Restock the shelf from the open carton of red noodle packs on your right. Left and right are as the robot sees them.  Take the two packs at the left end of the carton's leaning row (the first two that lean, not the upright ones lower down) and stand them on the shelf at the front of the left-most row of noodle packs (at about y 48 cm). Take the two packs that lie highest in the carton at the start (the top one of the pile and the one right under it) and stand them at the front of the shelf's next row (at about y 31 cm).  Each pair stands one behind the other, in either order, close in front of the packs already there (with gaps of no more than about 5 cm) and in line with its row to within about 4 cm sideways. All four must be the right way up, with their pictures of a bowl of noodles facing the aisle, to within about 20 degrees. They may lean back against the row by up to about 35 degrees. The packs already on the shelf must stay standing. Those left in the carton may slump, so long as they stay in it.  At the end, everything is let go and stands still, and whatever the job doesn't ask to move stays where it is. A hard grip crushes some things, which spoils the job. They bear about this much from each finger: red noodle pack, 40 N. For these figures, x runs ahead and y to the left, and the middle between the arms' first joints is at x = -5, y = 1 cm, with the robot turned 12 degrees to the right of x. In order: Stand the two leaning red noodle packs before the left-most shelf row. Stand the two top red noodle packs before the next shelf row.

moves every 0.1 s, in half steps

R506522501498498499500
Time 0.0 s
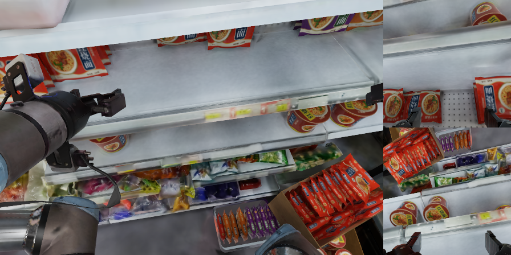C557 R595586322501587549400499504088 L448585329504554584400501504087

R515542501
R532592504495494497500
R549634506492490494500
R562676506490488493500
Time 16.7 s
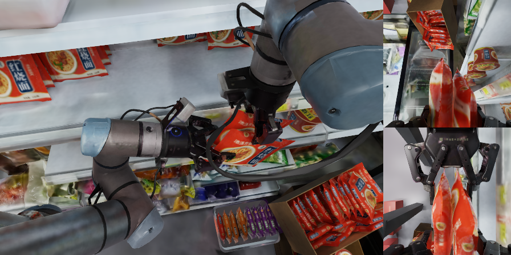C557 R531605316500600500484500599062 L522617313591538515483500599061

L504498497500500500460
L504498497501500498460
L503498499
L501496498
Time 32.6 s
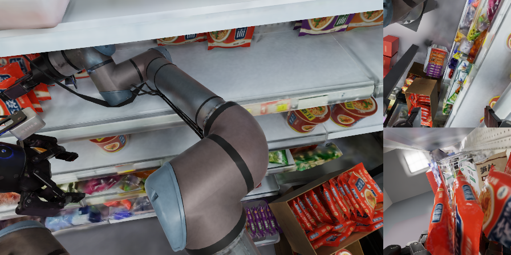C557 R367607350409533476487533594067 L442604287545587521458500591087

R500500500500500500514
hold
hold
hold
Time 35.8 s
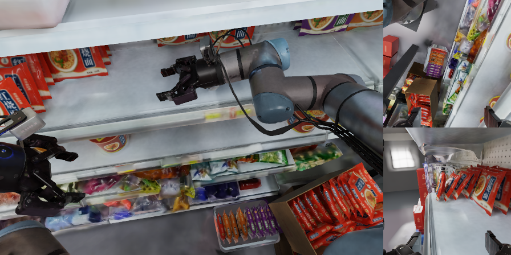C557 R475605352405530501503505600088 L442604287545587521458500591087

R738502457517528484500
R736506445518524475500
R730510426518518462500
R726514412519514451500
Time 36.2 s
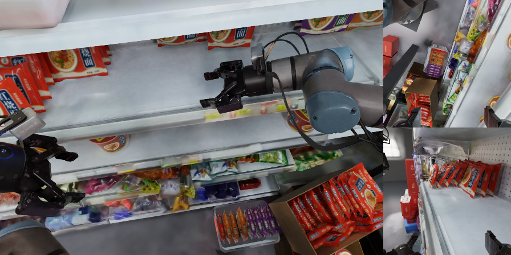C557 R504606347409538514513497599088 L442604287545587521458500591087

R721520401519508442500
R720526393519506435500
R720542398518500432500
R721554405517496430500
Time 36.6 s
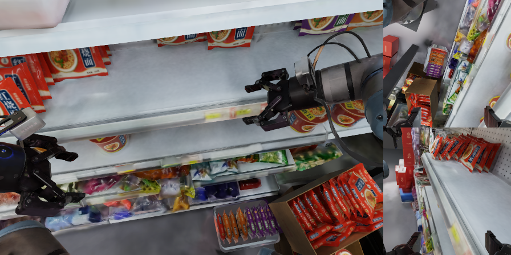C557 R531609335422559520514485598088 L442604287545587521458500591087

R718576419516490427500
R718590431515486426500
R713608449512482427500
R711622461512478427500
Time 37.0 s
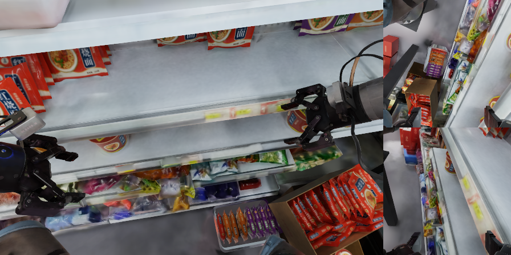C557 R557620327441578521503476597088 L442604287545587521458500591087

R707634474509476428500
R704642482509472428500
R699650489507472431500
R694656490506472433500
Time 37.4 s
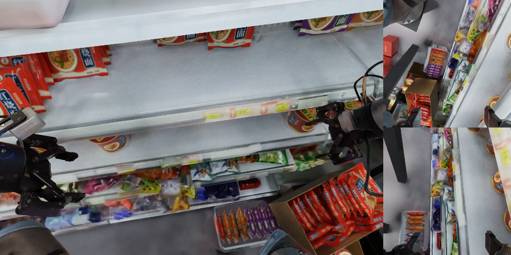C557 R581637325465591520485474595088 L442604287545587521458500591087

R683666493506474438500
R672674492506476442500
R656686493507478449460
R642694492506480455460
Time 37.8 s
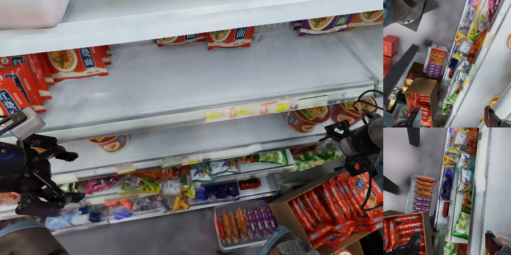C557 R602658324486597520469477592088 L442604287545587521458500591087

R622706493504482463460
R604714492503486470490
R582724492501488480460
R566730490502492488473
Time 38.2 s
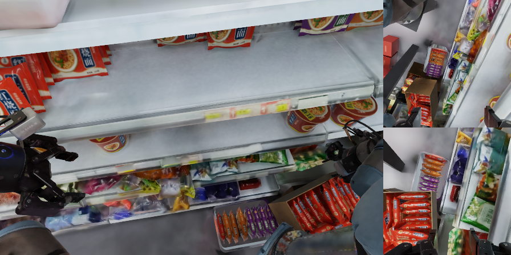C557 R616684324497598520461480590048 L442604287545587521458500591087

R550734491501494494487
R540736489501496498488
R532738490500496500495
R530740491
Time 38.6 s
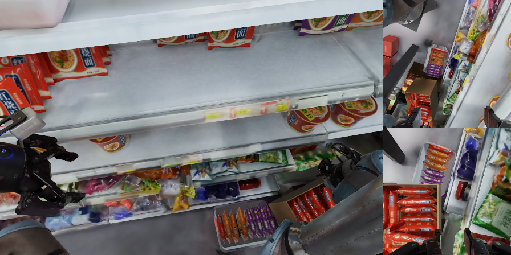C557 R621712323498598520458481589035 L442604287545587521458500591087

R525728491
R524714493501498503500
R519674494
R515638497
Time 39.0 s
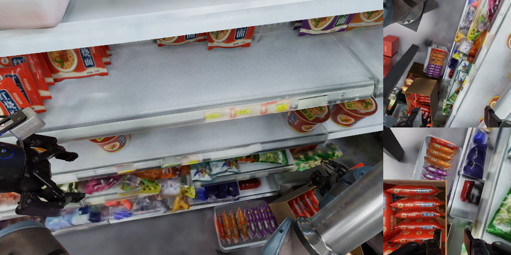C557 R624735322497598520458481589035 L442604287545587521458500591087

R510592498
R507556499
R504530500
R504514500
